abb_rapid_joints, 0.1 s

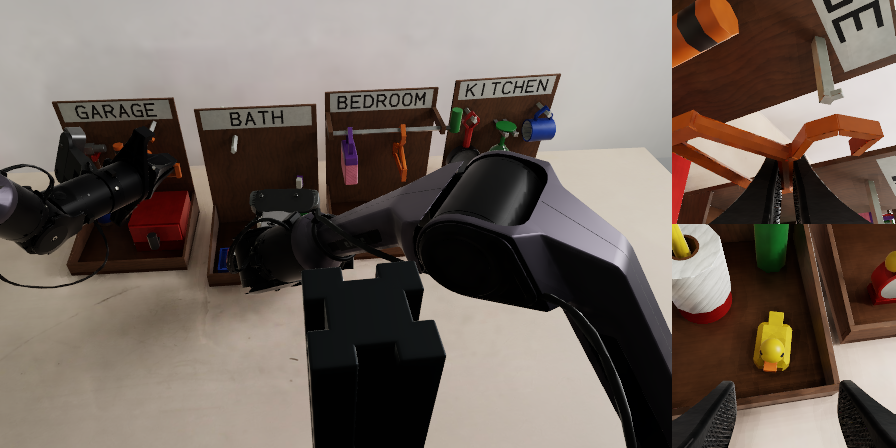R joints 47 130 -85 -60 48 102, 396 7 50, 68 -14 -72, -13 -99 6, 54. L joints -1 116 -57 40 -47 -90, 518 206 154, 86 -45 -24, 1 -45 89, 6. Camera -132 -8 579, 76 -5 -65, -7 -100 0
T_ROB_R: MoveAbsJ [47.2,129.9,-85.2,-59.9,47.8,102.0], vmax, fine, tool0;
T_ROB_R: g_MoveTo 54.4;
T_ROB_L: MoveAbsJ [-1.2,116.2,-57.5,40.3,-47.5,-89.6], vmax, fine, tool0;
T_ROB_L: g_MoveTo 6.3;

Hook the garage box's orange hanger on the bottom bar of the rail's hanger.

T_ROB_R: MoveAbsJ [43.7,118.9,-74.8,-65.1,35.1,87.1], vmax, fine, tool0;
T_ROB_R: g_MoveTo 94.0;
T_ROB_L: MoveAbsJ [-2.8,110.6,-48.2,41.8,-50.1,-80.1], vmax, fine, tool0;
T_ROB_L: g_MoveTo 0.0;
